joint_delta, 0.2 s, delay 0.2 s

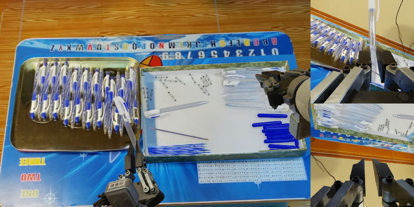R joints -24 31 -14 105 -104 45 -16, 609 -220 142, 69 30 -65, -41 91 -1, 13. L joints 48 -67 41 -104 -32 -23 -70, 491 15 96, 100 4 -7, 7 -92 40, 9. Camera 88 -18 916, 51 0 -86, -1 -100 0

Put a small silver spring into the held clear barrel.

R768573202413652518421499 L518490477500508508516491
